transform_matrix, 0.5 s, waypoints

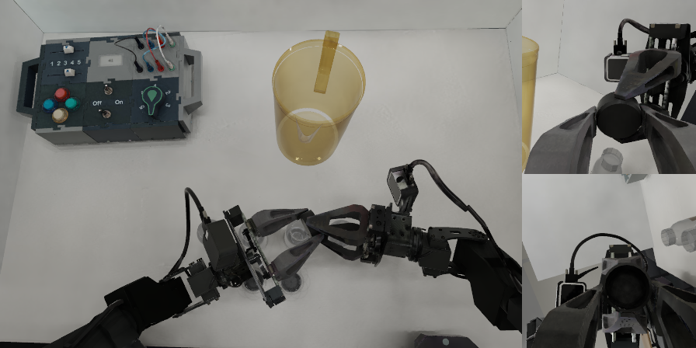R 239 -56 256, 17 97 -15, -22 -11 -97, 39. L 242 -46 254, 48 -88 0, -85 -46 25, 39. Camera 165 -3 835, 26 5 -96, 2 -100 -4
right matrix: 0.960 -0.224 0.170 0.239 -0.199 -0.112 0.974 -0.056 -0.199 -0.968 -0.152 0.256; gripper: 0.039
left matrix: 0.215 -0.853 0.476 0.242 0.120 -0.460 -0.880 -0.046 0.969 0.246 0.004 0.254; gripper: 0.039

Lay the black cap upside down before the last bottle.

right matrix: 0.960 -0.222 0.173 0.239 -0.201 -0.109 0.974 -0.057 -0.198 -0.969 -0.150 0.256; gripper: 0.028
left matrix: 0.216 -0.853 0.475 0.241 0.122 -0.459 -0.880 -0.046 0.969 0.248 0.005 0.254; gripper: 0.067
